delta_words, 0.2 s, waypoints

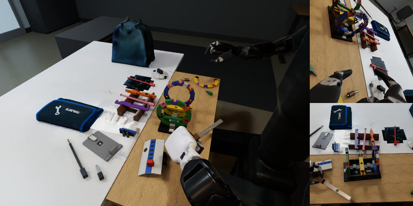R 267 390 827, -79 45 -42, -61 -68 41, 39, tips 9 88 177, 9 146 190, -6 89 119, -24 94 123, -44 99 121. L 126 464 385, 49 67 55, -59 -22 78, 17, tips -13 104 175, -12 146 178, 3 103 116, 23 104 115, 41 111 118. Camera 570, 0 63 77, 100 0 0

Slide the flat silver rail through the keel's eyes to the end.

R near 1 tipaway 0 open 5t500501500i500500500r500500500 L left 48 up 19 near 22 tipnear 2 cw 9 tipright 6 close 17t500500500
